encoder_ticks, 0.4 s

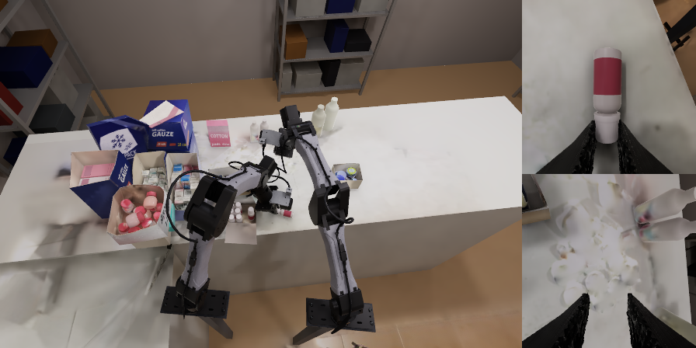R joints 20 145 147 -62 -6 -67, 557 -6 131, 43 27 -86, 90 -9 43, 36. L joints -25 120 83 -45 25 74, 342 -8 17, -8 -43 -90, -98 20 -1, 21. Camera -150 14 967, 57 4 -82, 8 -100 1
2277,3692,3722,1342,1980,1288,36,1761,3414,2988,1534,2328,2892,21

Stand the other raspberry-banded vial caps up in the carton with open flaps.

2214,3660,3662,1376,2011,1288,35,1630,3183,2933,1484,1977,2895,9
